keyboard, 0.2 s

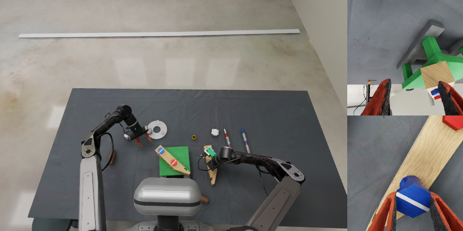R 213 1131 320, -10 99 12, 80 1 60, 32. L -178 1066 430, 41 81 -42, 87 -21 45, 49. Camera 1212, -1 87 50, 100 2 0

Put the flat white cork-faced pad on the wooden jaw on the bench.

R> x32 L> a11 f3 w3 i4 e3
